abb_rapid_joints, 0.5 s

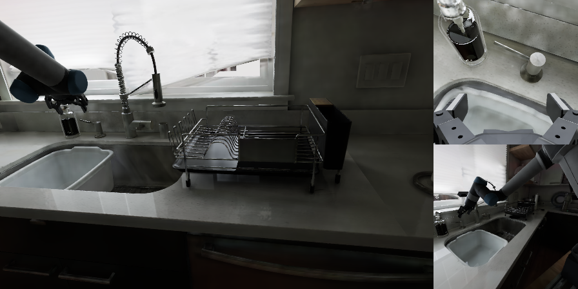R joints -152 -56 91 -159 -79 -16, 602 521 152, 39 42 -82, 73 -68 0, 85. Camera 105 -602 395, 74 56 -37, 59 -81 -5
MoveAbsJ [-152.2,-55.9,91.0,-158.6,-79.1,-16.2], vmax, fine, tool0;
g_MoveTo 84.9;

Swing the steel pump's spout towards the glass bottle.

Stop;
